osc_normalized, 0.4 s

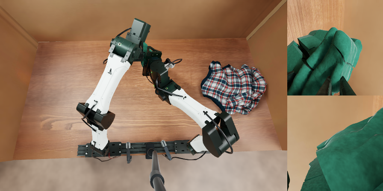R 442 -6 268, 93 27 -24, -30 19 -94, 95. L 454 47 316, 63 -3 -78, 78 0 63, 9. Camera 23 19 894, 32 0 -95, -2 -100 -1

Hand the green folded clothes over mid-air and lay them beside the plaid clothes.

[0.012, -0.006, 0.006, 0.000, -0.008, -0.004, -0.99, 0.000, 0.000, 0.000, 0.000, 0.000, 0.000, 1.00]
